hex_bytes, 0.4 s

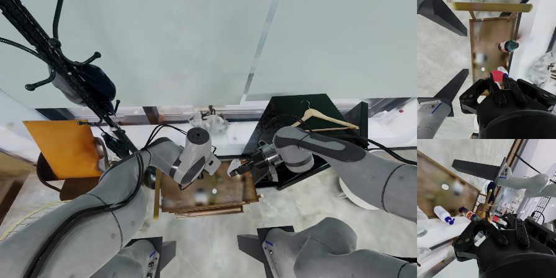R 145 691 226, -83 49 -27, -35 -83 -44, 58. L -18 724 252, -1 100 3, -13 -3 99, 30. Camera 1737, 3 86 51, 100 -4 0

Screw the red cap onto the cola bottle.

76D7979365A0616A225367F68018097F17F37F3FF3
